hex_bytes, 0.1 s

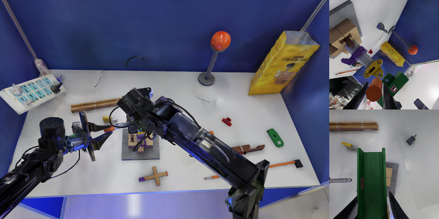R -19 641 364, -12 87 49, 97 0 23, 34. L -134 690 353, 75 36 56, -18 -71 68, 16. Camera 853, 7 84 54, 100 -8 0

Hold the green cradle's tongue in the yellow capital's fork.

7EA7FD8218038027ECBC8800800800800800800F91
